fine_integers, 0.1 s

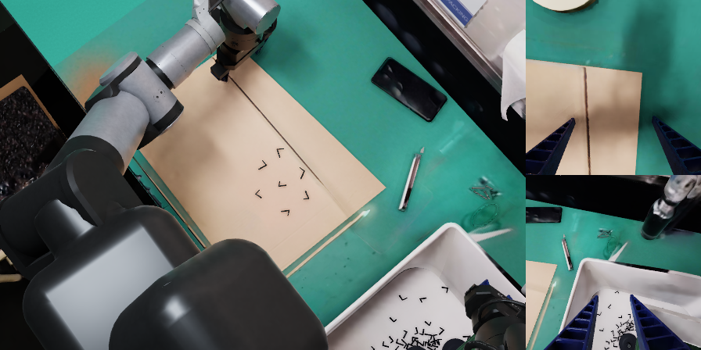R 420 -271 275, 56 15 -82, 26 -97 0, 42. L 390 398 17, -8 5 -100, 99 11 -8, 100. Camera 142 7 1149, 11 13 -98, 78 -63 0
42003,-27109,27473,-28944,-3825,-9212,4160,39016,39846,1650,-20387,-22667,315,9974

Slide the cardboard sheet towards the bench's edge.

41996,-27131,27457,-28954,-3803,-9219,4180,38002,39777,1551,-20282,-22710,493,9954
